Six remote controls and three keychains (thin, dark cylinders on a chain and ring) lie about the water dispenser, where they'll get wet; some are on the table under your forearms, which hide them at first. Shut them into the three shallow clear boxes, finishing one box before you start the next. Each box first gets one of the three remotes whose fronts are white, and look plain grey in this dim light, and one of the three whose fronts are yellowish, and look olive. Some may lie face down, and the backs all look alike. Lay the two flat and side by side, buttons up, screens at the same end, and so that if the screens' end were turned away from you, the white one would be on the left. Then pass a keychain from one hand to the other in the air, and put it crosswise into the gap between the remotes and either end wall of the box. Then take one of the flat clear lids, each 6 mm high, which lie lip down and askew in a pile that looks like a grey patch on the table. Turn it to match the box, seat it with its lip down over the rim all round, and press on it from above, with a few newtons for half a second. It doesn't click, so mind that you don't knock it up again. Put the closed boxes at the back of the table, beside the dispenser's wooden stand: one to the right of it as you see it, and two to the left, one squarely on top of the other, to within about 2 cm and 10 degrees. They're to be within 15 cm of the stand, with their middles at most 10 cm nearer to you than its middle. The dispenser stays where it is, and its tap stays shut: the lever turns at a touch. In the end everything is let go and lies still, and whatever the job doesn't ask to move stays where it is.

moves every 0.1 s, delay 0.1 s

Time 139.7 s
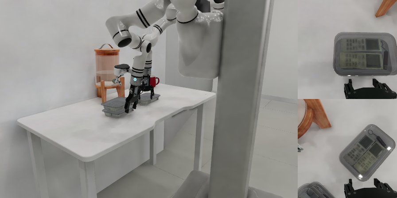C516 R495594572497599514598500519063e531478585 L478597532482598511549499587063e473502474

R502502499
hold
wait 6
R500509502 L498505502
R500518504 L495511503
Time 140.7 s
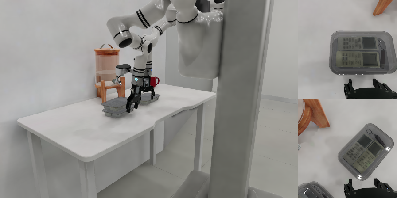C516 R495596572497599514598500519063e531481585 L477598531482598510549500587063e474502476

R500516508 L493508506500499500500
R500509511500499500500e508517509 L492504508500497501500
R499504514e509514512 L489500514501493502500
R502503516502500500500 L487500517502490503500
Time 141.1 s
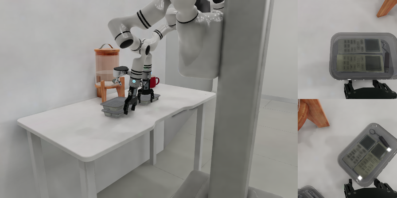C516 R495600575497599514598500520063e533486586 L473600534480598509544500590063e475503479

R499500522503500501500 L482500518502489504500
R498499528504500501500 L479501518502488504500
R499500533505501501500e510510513 L476500517502489505500
R499500533505501501500e512513514 L476500516502492505500
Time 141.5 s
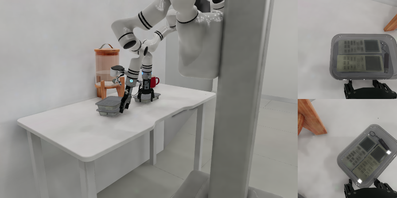C516 R494600584496598518598501520063e535488590 L463601541473596508527500596063e477504485

R501502534504501500500 L475501514502494505500
R500501534504500500500 L473501512501495505500
R498500534504501501500 L472500509501498505500
R499500535505501501500e510508510 L472500509502500506500
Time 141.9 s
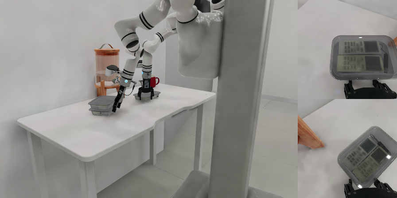C516 R494601597496597523598500520063e539491594 L452601545465594507520500598063e479504490

R499499534505500501500e511510510 L471500507501502506500
R502501531504501501500 L471501506501504505500
R501501525503501501500 L471501505502506505500
R500499522503500500500 L470500503501508505500
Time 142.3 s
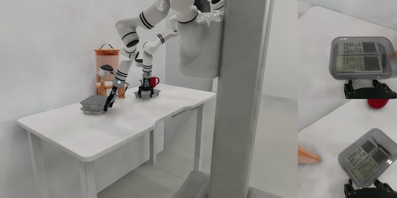C516 R494601608494596529598500519063e541493596 L440601548459590512526499597063e479503491

R501493506 L468500502501511505500
R502487493 L468500502502512505500
R507472496499490500500e513484526 L470501501502513505500
R512460508498482499500e524475542 L471501501502514505500
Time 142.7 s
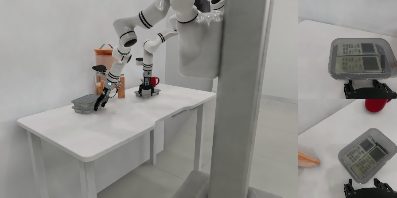C516 R495596606493596528597500526063e545490602 L428601549456587521544500590063e477502488

R523467525497472498500 L477500502502512503500
R529479530496464497500 L482500501502509502500
R532500530497468497500 L497498497502504501500
R527515526497472499500 L509496491
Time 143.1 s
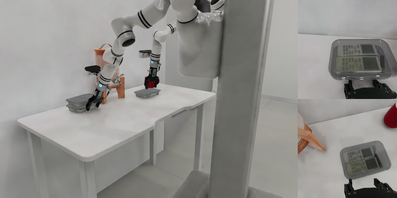C516 R505588616485597518573498568063e559483617 L421601550456585530555499584063e475501483

R522520517497479499500e533509513 L515485489
R517517515498487500500e524512507 L513474488
R508510507499494500500 L512467488
R504503504 L513466487
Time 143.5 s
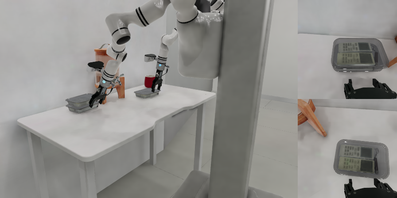C516 R512595620483598511556500583063e569484622 L428592546457585530555499583063e471498475

L510473489
L506479491
L503489495
L501497498e501503496
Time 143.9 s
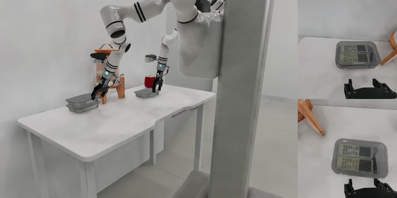C516 R512595620483598511556500583063e569484622 L431583543456585530556499583063e469493469

Le502505498
L503502500
L503501501
L502501501
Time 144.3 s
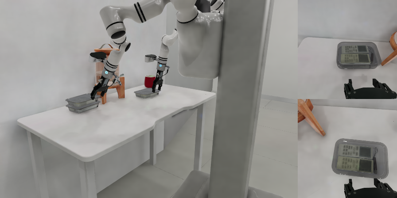C516 R512595620483598511555500583063e569484622 L431583542456585530555500583063e469494468

L502501501
hold
hold
hold
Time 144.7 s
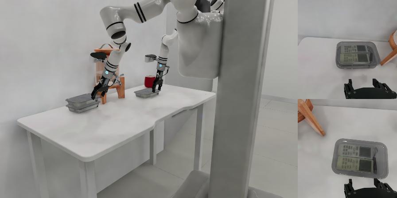C516 R512595620483598511555500583063e569485621 L432583542456585530555499583063e469494468

hold
R500508496500506500500
R499517492500511500500
R497517492500508500500
R495512497500505500500
R492506506501499501500
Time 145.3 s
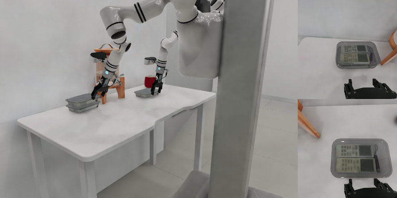C516 R510600620484598514566500575063e567488620 L432583542456585530555499583063e469494468

R487502511502494503500
R482501517504493506500e505508499
R479502520505493507500e506510498
R478504518504496507500
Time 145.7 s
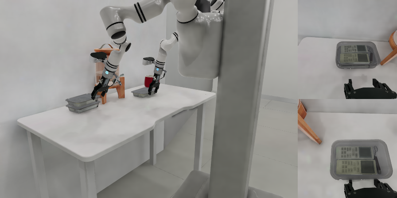C516 R503600627476595518557499582063e567491619 L432583542456585530555499583063e469494468

R476503516504499507500
R473502515505502508500
R472502513505505508500
R474502509504506506500
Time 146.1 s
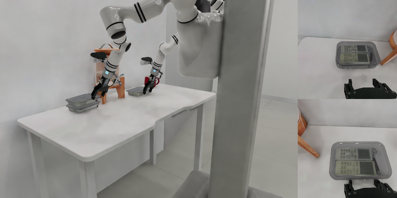C516 R493601635467591526560499580063e565495616 L432583542456585530555499583063e469494468

R476502506503507505500
R491499497502504503500
R505496488
R513485486
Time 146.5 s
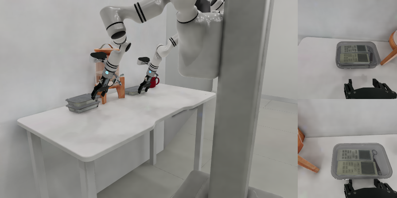C516 R489600634464588530565500576063e563496614 L432583542456585530555499583063e469494468

R516474490
R514467491e521487516
R514465491e520487514
R513472493
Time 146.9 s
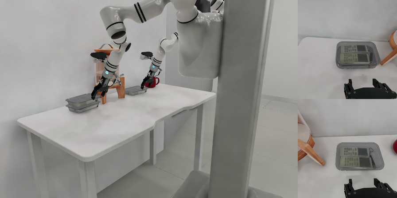C516 R495587629464588530564500577063e569491619 L432583542456585530555499583063e469494468

R510478495
R505489498
R502497499
hold
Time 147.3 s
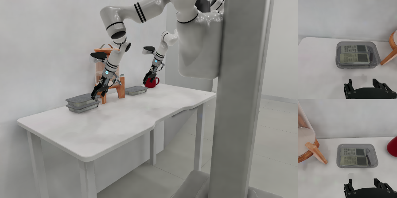C516 R497583628464588531564499577063e572489621 L432583542456585530555499583063e469494468

hold
hold
hold
hold
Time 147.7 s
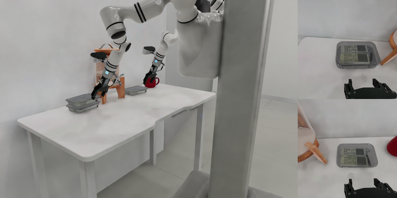C516 R497583628464588531564499576063e572489621 L432583542456585530555499583063e469494468

hold
hold
hold
hold
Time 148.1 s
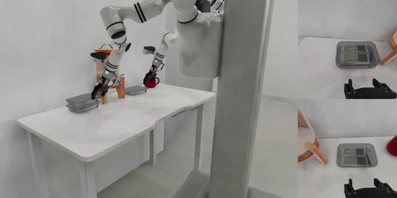C516 R497583628464588531565500576063e572489621 L432583542456585530555499583063e469494468

hold
hold
hold
hold
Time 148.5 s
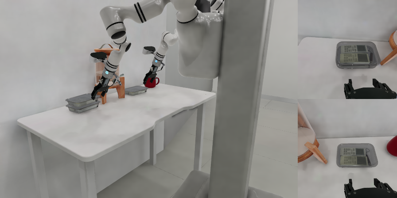C516 R497583628464588531565500576063e572489621 L432583542456585530555499583063e469494468

done
